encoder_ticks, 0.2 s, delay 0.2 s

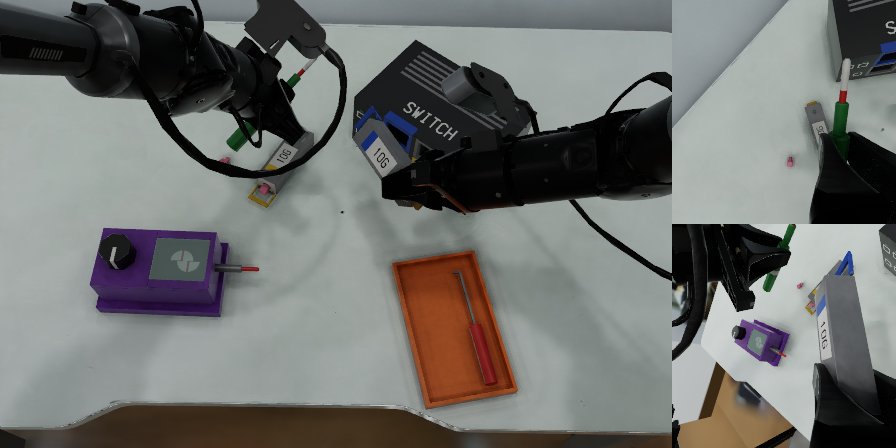R joints 13 117 -47 -79 -44 87, 335 -73 172, 26 74 -62, 32 -67 -67, 24. L joints -30 124 -74 38 8 -17, 455 61 166, 52 -23 -82, -68 -70 -23, 15. Camera 1 0 707, 48 -1 -88, 0 -100 1
2198,3383,1518,1154,1543,3037,24,1709,3461,1208,2478,2139,1852,15

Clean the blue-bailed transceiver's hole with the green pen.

2260,3396,1574,1125,1472,3047,0,1778,3385,1294,2566,2032,1978,0
